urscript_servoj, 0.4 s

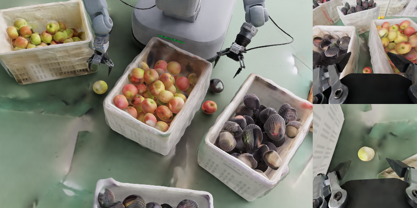R joints -62 29 -14 107 77 -34 36, 360 -307 138, 38 0 -93, 17 -98 8, 101. L joints 116 -75 -72 -136 -19 33 38, 303 329 381, 78 -21 -59, -26 -96 -1, 101. Camera 1193 262 1496, -48 -13 -86, -33 94 4
servoj([-1.0762, 0.5065, -0.2491, 1.8759, 1.3495, -0.5984, 0.6227]) # right
rq_move(0) # right
servoj([2.0167, -1.3103, -1.2497, -2.3738, -0.3331, 0.5817, 0.6555]) # left
rq_move(0) # left

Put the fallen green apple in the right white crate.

servoj([-1.0224, 0.5033, -0.3671, 1.8431, 1.3722, -0.5082, 0.6385]) # right
